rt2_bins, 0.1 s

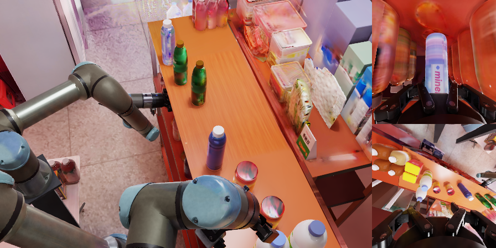R 381 -365 805, 49 2 -87, 0 100 2, 88. L 791 422 162, 89 -38 -23, 39 92 0, 60. Camera 79 -512 1539, 37 47 -80, 79 -62 0

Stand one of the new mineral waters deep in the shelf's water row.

0 128 128 128 128 128 128 0 131 127 128 128 128 128 196
